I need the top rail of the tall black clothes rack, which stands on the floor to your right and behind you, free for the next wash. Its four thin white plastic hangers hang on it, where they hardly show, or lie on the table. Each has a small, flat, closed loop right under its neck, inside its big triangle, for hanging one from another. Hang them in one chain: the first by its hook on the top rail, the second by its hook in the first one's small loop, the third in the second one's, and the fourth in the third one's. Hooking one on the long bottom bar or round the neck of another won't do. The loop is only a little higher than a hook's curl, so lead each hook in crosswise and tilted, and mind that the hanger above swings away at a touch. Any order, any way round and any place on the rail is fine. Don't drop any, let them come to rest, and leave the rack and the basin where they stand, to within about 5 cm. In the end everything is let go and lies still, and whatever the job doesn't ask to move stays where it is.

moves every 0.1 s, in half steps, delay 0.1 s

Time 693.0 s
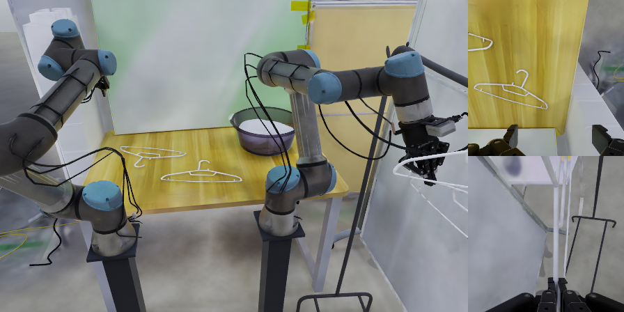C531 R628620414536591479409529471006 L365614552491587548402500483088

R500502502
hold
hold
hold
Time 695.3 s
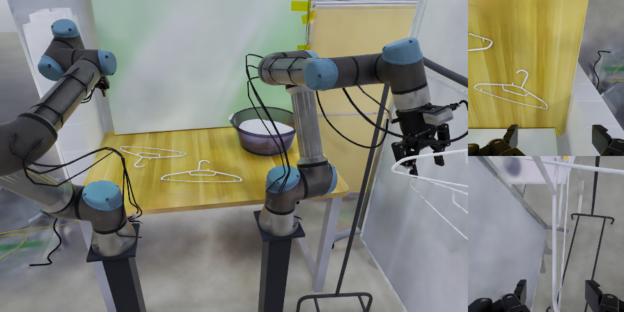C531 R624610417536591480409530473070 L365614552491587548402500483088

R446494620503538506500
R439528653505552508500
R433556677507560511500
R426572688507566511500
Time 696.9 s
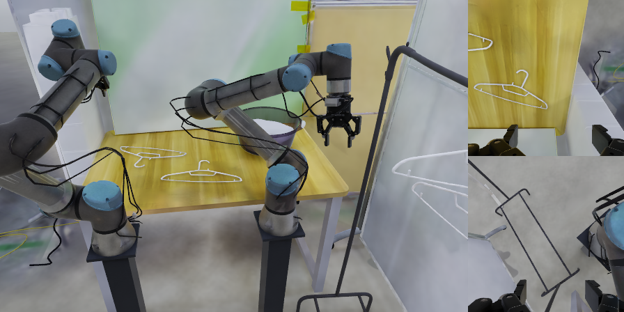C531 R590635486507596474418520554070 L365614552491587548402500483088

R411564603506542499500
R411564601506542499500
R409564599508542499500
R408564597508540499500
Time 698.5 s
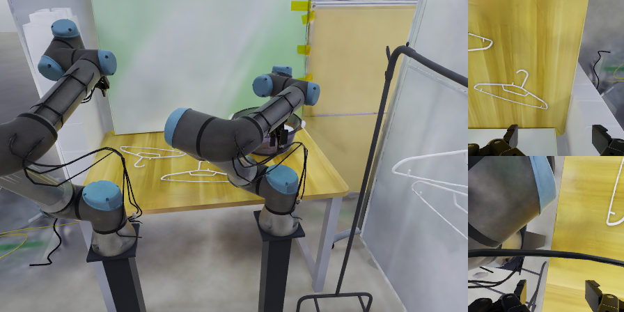C531 R543665535497599487477512597070 L365614552491587548402500483088

R363572599508550497500
R359572600508550495500
R353576602508552495500
R349578606508554495500
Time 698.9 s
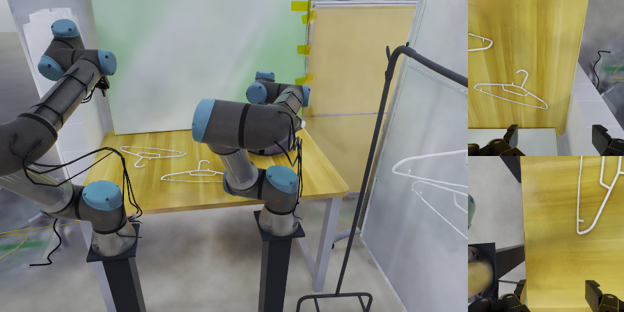C531 R528673547497600491498509600070 L365614552491587548402500483088

R345590605510556495500
R341600605511556493500
R355606596510550495500
R370610585510544495500
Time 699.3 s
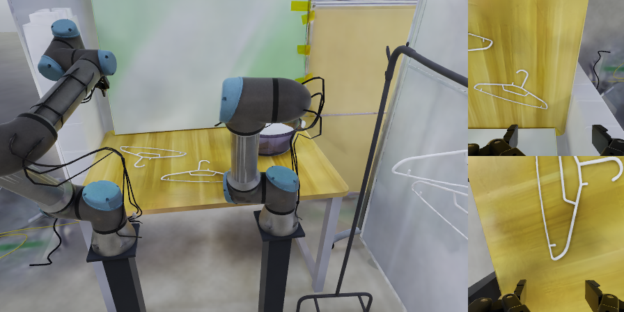C531 R512682559498600495518505598070 L365614552491587548402500483088

R398602566508536497500
R419592551506528497500
R447566534504518498500
R466544519502512498500
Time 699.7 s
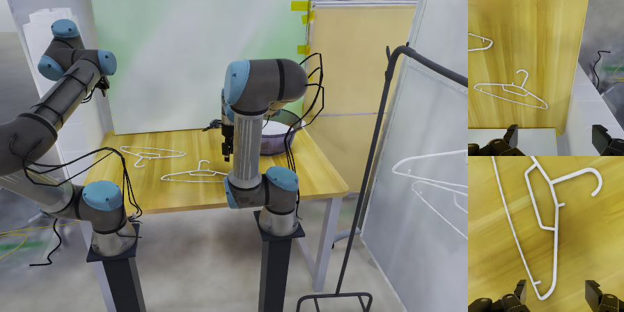C531 R498696568500600499535501594070 L365614552491587548402500483088

R481524510
R490512503
R494506501
R496502500
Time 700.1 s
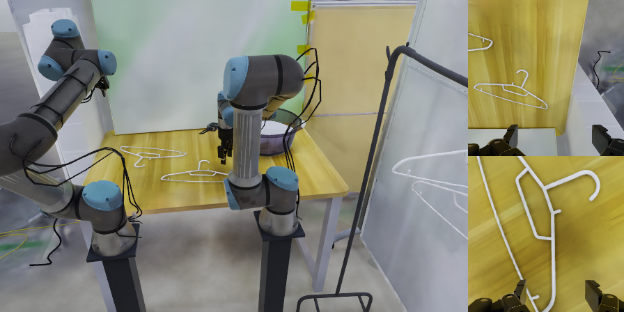C531 R496698569500600499537501593070 L365614552491587548402500483088

R498502500
hold
hold
hold
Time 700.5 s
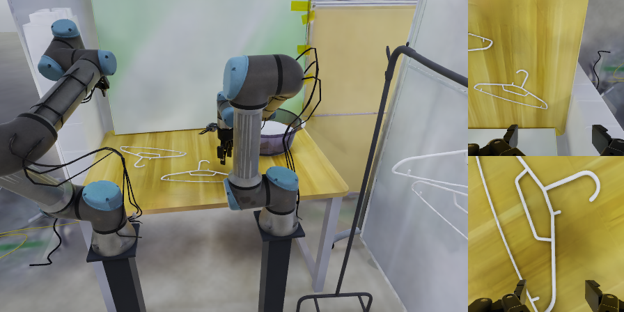C531 R495699569500600500538500593070 L365614552491587548402500483088

hold
R500520500
R500540502
R500566502
R500588502
R500588502
R500582500
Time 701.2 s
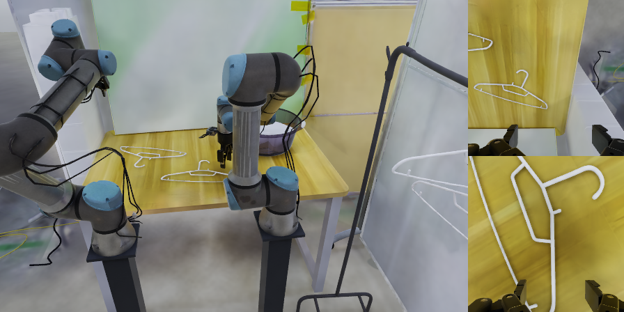C531 R495705570500600500538500593070 L365614552491587548402500483088

R500570500
R500560498
R500544498
R500528498
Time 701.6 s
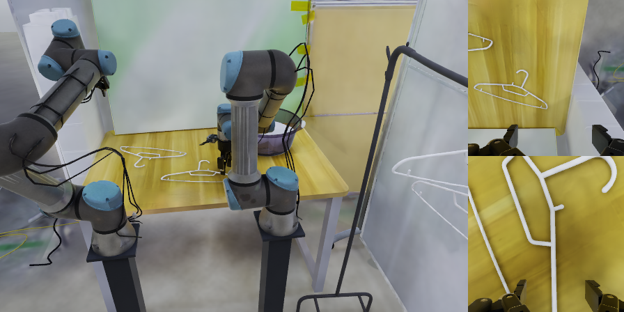C531 R495715570500600500538500593070 L365614552491587548402500483088

R500516498
R500508498
R500504498
hold
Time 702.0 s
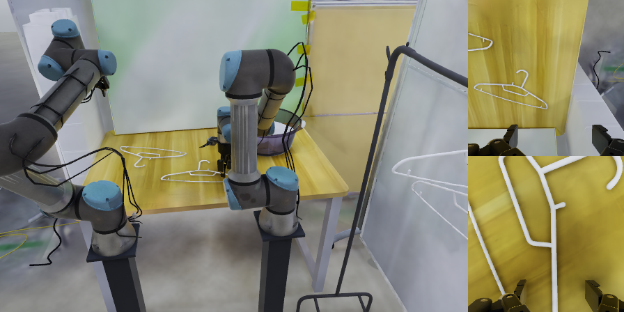C531 R495717570500600500538500593070 L365614552491587548402500483088

hold
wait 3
R500500500500498500460
R500500500500498500460
R500500500500498500460
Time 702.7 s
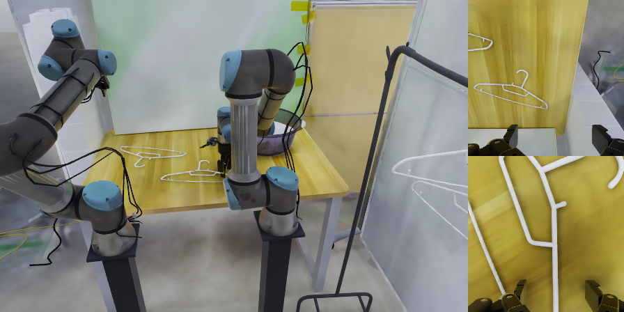C531 R495717570500600500537500593070 L365614552491587548402500483088

hold
R500500500500500500460
R500500500500500500460
R500500500500500500470
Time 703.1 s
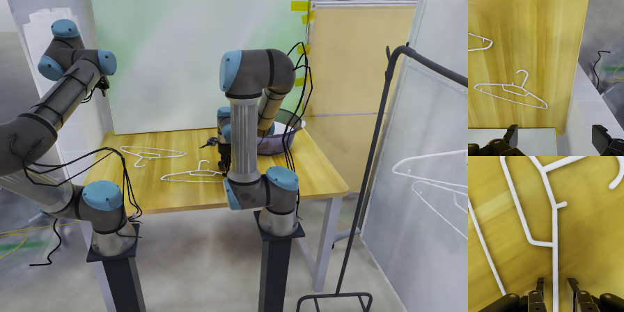C531 R495717570500600500537500593030 L365614552491587548402500483088

R500500500500500500470
R500500500500500500482
R500500500500500500495
R500500500500500500495
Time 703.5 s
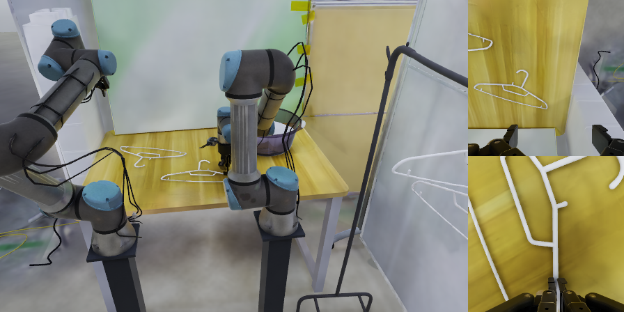C531 R495717570500600500537500593005 L365614552491587548402500483088

R500500500500500500495
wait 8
R500500500500500500540
R500500500500500500540
R500500500500500500540
R500500500500500500540
